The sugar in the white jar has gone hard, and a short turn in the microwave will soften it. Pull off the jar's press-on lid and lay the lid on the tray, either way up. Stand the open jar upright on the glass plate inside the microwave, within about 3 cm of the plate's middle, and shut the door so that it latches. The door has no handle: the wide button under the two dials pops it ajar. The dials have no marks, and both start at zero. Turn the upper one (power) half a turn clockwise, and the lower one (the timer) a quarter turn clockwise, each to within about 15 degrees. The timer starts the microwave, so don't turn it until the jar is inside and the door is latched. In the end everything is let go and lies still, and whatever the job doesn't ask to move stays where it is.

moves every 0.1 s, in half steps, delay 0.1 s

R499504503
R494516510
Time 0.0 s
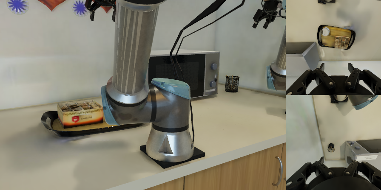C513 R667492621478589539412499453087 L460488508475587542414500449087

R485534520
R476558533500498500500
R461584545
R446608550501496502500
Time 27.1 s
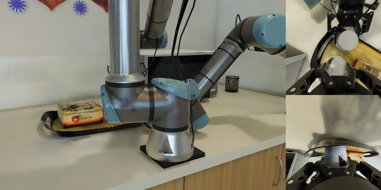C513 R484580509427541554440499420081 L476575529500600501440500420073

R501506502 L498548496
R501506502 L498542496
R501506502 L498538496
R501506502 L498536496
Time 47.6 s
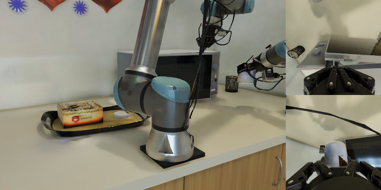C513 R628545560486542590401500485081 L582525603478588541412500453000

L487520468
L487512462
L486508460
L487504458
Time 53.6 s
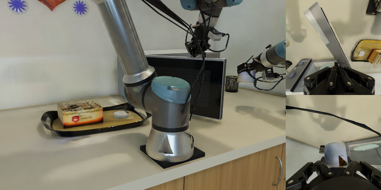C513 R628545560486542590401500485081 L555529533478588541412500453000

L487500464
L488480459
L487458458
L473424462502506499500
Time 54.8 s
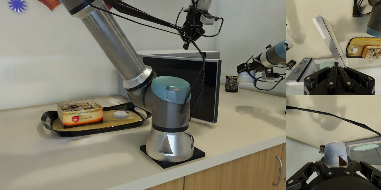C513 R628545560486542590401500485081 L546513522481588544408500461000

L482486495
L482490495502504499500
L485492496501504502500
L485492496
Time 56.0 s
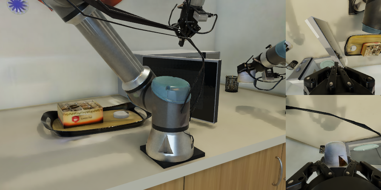C513 R628545560486542590401500485081 L541510520483587546406500465000

L493496499500502500500
L493496499
L493496499
L495496498501502502500
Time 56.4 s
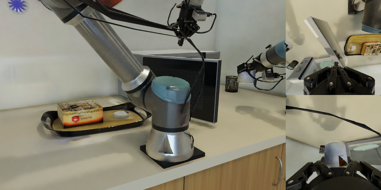C513 R628545560486542590401500485081 L540510520483587547406500466000

L495496498
L495494498
L497496499
hold
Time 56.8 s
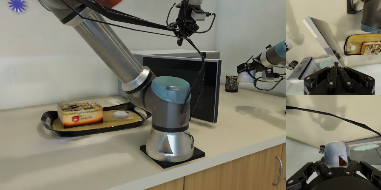C513 R628545560486542590401500485081 L539509520483587547406500467000

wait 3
R490498502
R461494505497498499490
R416490515495498498490
R362486525490494498490
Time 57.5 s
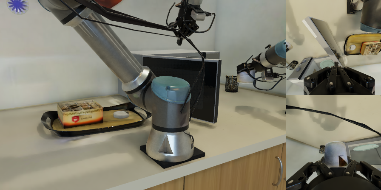C513 R626545560486542590401500484081 L539509520483587547406500467000

R306486543488492499490
R256490564487488500490
R299494557489488501490
R272504579492486502490
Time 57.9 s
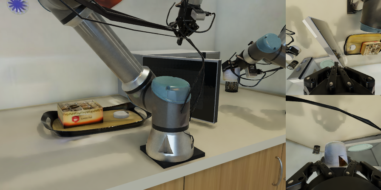C513 R602543565483547587402500481081 L539509520483587547406500467000

R250516602495482503490
R296516587497484504490
R273530614500482504490
R263542636504478505490
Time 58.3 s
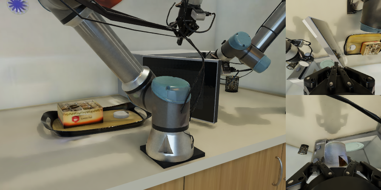C513 R576545575477549584403498474081 L539509520483587547406500467000

R310538614505482502490
R303550635508480503490
R311560648512478503490
R317568661517478503490
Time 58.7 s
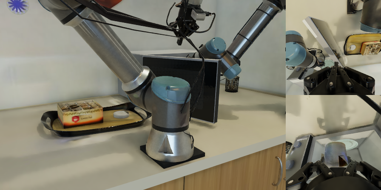C513 R551550590469546583406497466081 L539509520483587547406500467000

R334572660519478502490
R366566643519482502490
R404552611514486502490
R440536575510492502490
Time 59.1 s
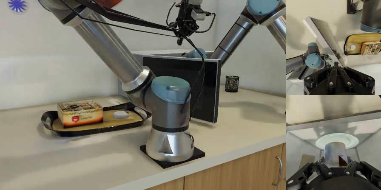C513 R532558608462540583409499458081 L539509520483587547406500467000

R466522545507496501490
R482512524
R492506511
R495502504
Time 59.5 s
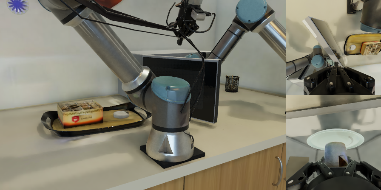C513 R528560614460538584410500457081 L539509520483587547406500467000

hold
hold
hold
hold
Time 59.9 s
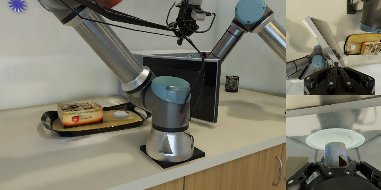C513 R527560614460537584410500457081 L539509520483587547406500467000

hold
R498504510
R495508518497500499490
R494508520
R493512523
R493512523
R493512519
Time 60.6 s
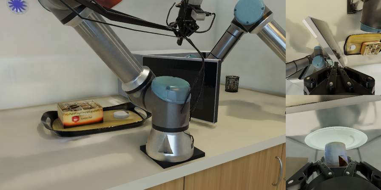C513 R527561616460538583410500457081 L539509520483587547406500467000

R493512514
R495510509
R496506506
R497504504
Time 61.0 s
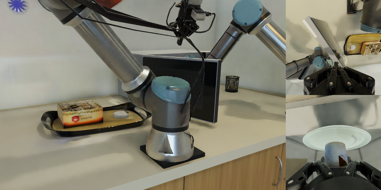C513 R526563618460538583410500457081 L539509520483587547406500467000

hold
hold
hold
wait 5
R504498494500500500514
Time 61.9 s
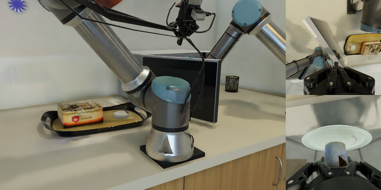C513 R526563618460538583410500457081 L539509520483587547406500467000

R506496489500500500506
R508496483500500500506
R510492480500500500506
R510490480500500500506
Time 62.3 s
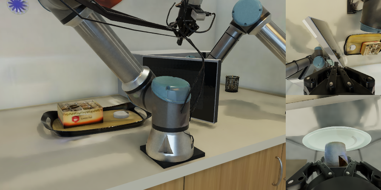C513 R527563617460539583410500457087 L539509520483587547406500467000

R509490482
R508492485
R507494486
R507494486
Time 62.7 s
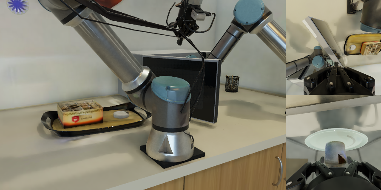C513 R527562615460539583410500457087 L539509520483587547406500467000

R507494488
R506494489
R506494489
R506494489
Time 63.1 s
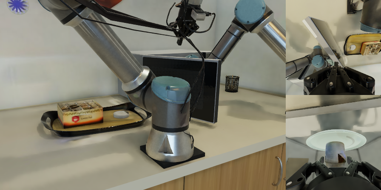C513 R528562614460539583410500457087 L539509520483587547406500467000

R506494489
R506494490
R505496491
R505496491
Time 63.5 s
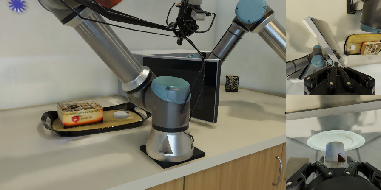C513 R528561613460539583410500457087 L539509520483587547406500467000

R505496491
R505494491
R505494491
R505494491
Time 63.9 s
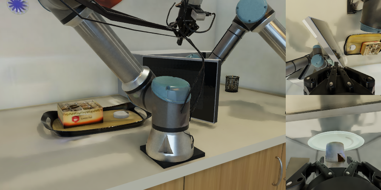C513 R529561612460539583410500457087 L539509520483587547406500467000

R505494491
R505494491
R504496494
R502496495
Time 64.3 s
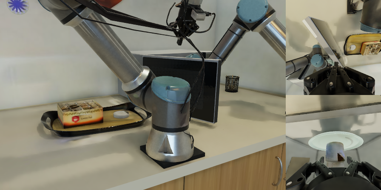C513 R529561612460539583410500457087 L539509520483587547406500467000

R503496496
R501498497
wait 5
R502500499
R508502494497502504500
R516504486494504505500
R527506478491508509500
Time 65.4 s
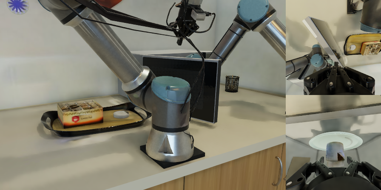C513 R530561611460539583410499457087 L539509520483587547406500467000

R538508469488514512500
R551512458484518514500
R563514451482522517500
R577516442479526521500
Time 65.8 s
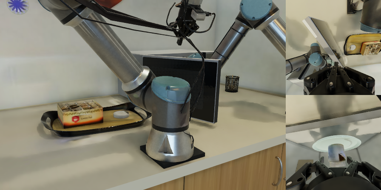C513 R535562607463541583408492463087 L539509520483587547406500467000

R588516434478530524500
R599516429477532526500
R611516426476536529500
R623516422477538531500
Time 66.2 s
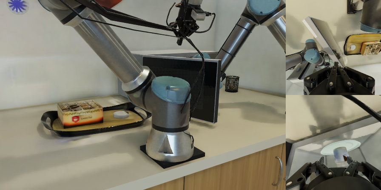C513 R546563599469546583405480476087 L539509520483587547406500467000

R633516420480542532500
R643514419480544534500
R650512420483544534500
R658510421486546535500
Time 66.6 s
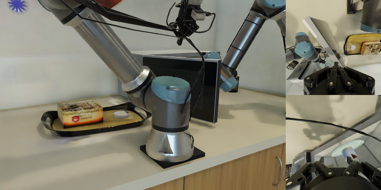C513 R562565589477549584406465495087 L539509520483587547406500467000

R661508424490546536500
R665506427493544537500
R666504431495544536500
R667502437499542536500
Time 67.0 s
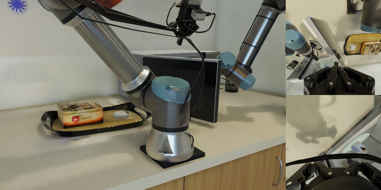C513 R581566580485550585413452514087 L539509520483587547406500467000

R663502443501540535500
R659500447504538536500
R652498453505536535500
R646498458506532532500
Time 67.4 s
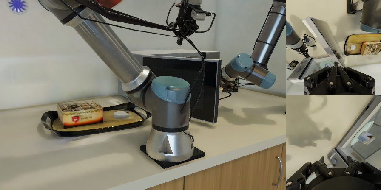C513 R600566573492548587425439527087 L539509520483587547406500467000

R638496464507530530500
R627496469506526528500
R614496475507522525500
R599496480507518523500
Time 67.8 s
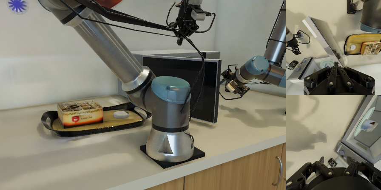C513 R616565569497545589437430534087 L539509520483587547406500467000

R583496483507514519500
R565498487505512515500
R547498491505508511500
R531500494503506507500
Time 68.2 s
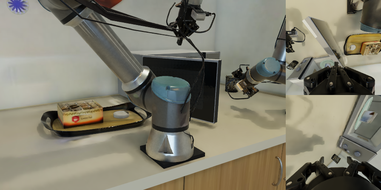C513 R625565567499543590444425535087 L539509520483587547406500467000

R516500497
R508500498
R504500500
hold
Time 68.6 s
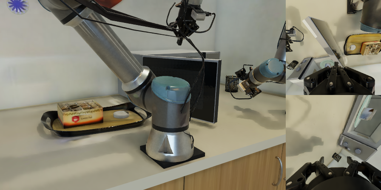C513 R628565567500542591447423535087 L539509520483587547406500467000

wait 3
R501498502
R509494509505504496500
R518484520509508491500
R531472532516512486500
R542458547522516481500
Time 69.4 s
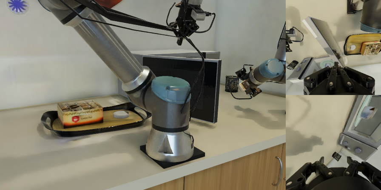C513 R630564568502540592446423535087 L539509520483587547406500467000

R551442558527520474500
R562426566533524467500
R569412571539528460500
R572396574543530455500
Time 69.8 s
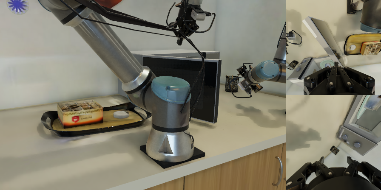C513 R636557575515528595440426531087 L539509520483587547406500467000

R570382573547530449500
R563370572550528441500
R552360568552524436500
R538354566551522430500
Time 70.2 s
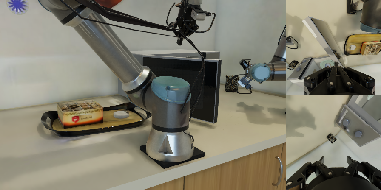C513 R645542584530503595428435525087 L539509520483587547406500467000

R521354563548518424500
R502358561547512421500
R482368560542506416500
R460382561537500414500
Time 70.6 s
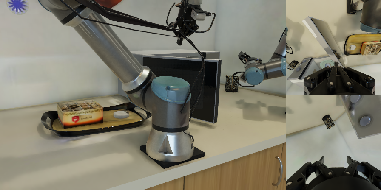C513 R648527591534477591414453520087 L539509520483587547406500467000

R443400562530494413500
R427424565524488414500
R414450567515482414500
R408476568507478415500
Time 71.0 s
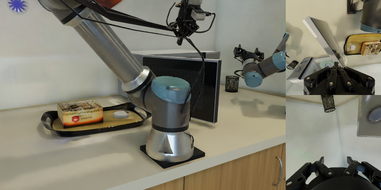C513 R643514598520455587402484515087 L539509520483587547406500467000

R404504567497474419500
R405530565491470425500
R409554560483466431500
R416572553476464436500
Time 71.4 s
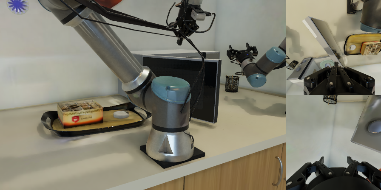C513 R630513607492452587403522503087 L539509520483587547406500467000

R424588545471464443500
R435598535467464449500
R443602525463466455500
R453604513462466462500
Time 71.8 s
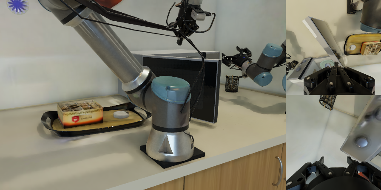C513 R622522612471465589410542488087 L539509520483587547406500467000

R461600503461468470500
R469594495462470476500
R475584490465474481500
R479572488469478486500
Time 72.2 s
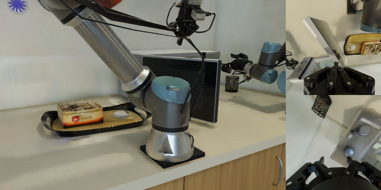C513 R617536613454486588421551467087 L539509520483587547406500467000

R484560485473482489500
R487546486479486492500
R490532489484490494500
R495518494490492498500
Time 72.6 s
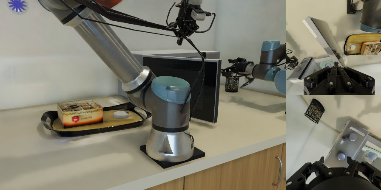C513 R615543611448498585426551456087 L539509520483587547406500467000

R496510497493496499500
R497504499
hold
hold
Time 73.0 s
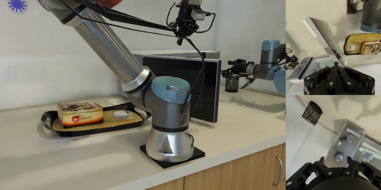C513 R615544610446500584427550453087 L539509520483587547406500467000

hold
hold
hold
hold
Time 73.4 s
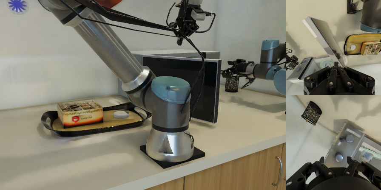C513 R614544610446500584427550453087 L539509520483587547406500467000

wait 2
L493508499500506500500
L485518496502510499500
L478526495503514501500
L472532493503516501500
L470534492503516501500
L468536493504516500500
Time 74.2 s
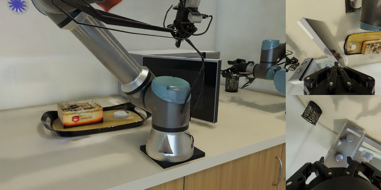C513 R614544610446500584427550453087 L536512519486586549404500472000

L468538493504516500500
L473530495503512501500
L480532496503510501500
L485536496503508501500
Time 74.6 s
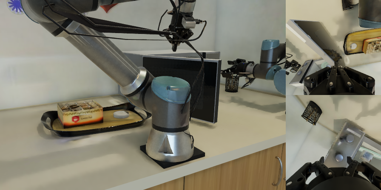C513 R614544610446500584427550453087 L533516519489585551403500477000

L488542497503506501500
L490546498
L490548498500504500500
L493542499
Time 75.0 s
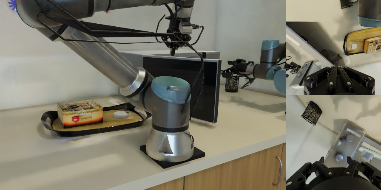C513 R614544610446500584427550453087 L532520518490585552402500480000

L499540507500502500500
L504538514503502501500
L509538520
L514538524
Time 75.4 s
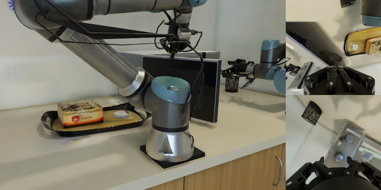C513 R614544610446500584427550453087 L531525519490585552402500481000

L514536524503500501500
L516528530504498500500
L518520534
L521512539505498502500
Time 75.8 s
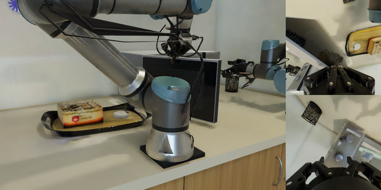C513 R614544610446500584427550453087 L533529522490584553402501481000

L521508541505498502500
L522506543505498502500
L523504544505498502500
L523504544505498502500
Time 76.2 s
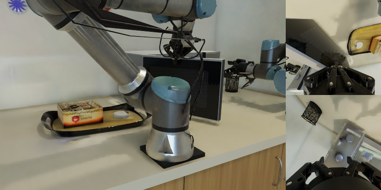C513 R614544610446500584427550453087 L536530526489583555402501480000

L522502543505498502500
L524502542505498502500
L524502542505498502500
L525502544505498502500
